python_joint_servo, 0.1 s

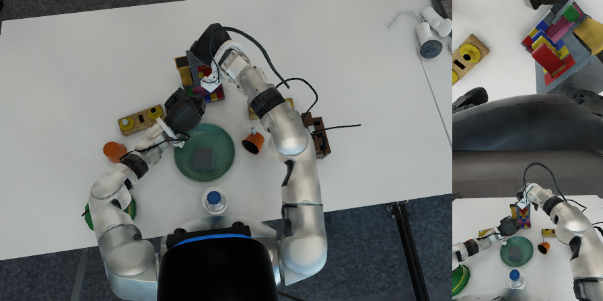R joints -87 -20 77 60 -24 -12 14, 457 -36 168, 16 -16 -97, 64 77 -2, 84, tips -30 34 121, -30 132 123, -53 48 55. L joints -46 34 -74 31 83 18 31, 421 72 62, 80 12 -59, 15 -99 0, 25, tips 24 64 121, 28 105 118, 58 47 55. Camera 61 -17 725, 29 -3 -96, -10 -100 0
right.servo_j([-1.512, -0.346, 1.352, 1.050, -0.413, -0.215, 0.248])
right.gripper.move(0.084)
right.move_thumb(-0.030, 0.034, 0.121)
right.move_index(-0.030, 0.132, 0.123)
right.move_middle(-0.053, 0.048, 0.055)
left.servo_j([-0.811, 0.587, -1.299, 0.540, 1.455, 0.310, 0.542])
left.gripper.move(0.025)
left.move_thumb(0.024, 0.064, 0.121)
left.move_index(0.028, 0.105, 0.118)
left.move_middle(0.058, 0.047, 0.055)

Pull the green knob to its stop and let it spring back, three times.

right.servo_j([-1.505, -0.338, 1.356, 1.054, -0.412, -0.225, 0.256])
right.gripper.move(0.090)
right.move_thumb(-0.030, 0.035, 0.121)
left.servo_j([-0.808, 0.548, -1.302, 0.546, 1.455, 0.306, 0.515])
left.gripper.move(0.034)
left.move_thumb(0.025, 0.063, 0.121)
left.move_index(0.028, 0.106, 0.118)
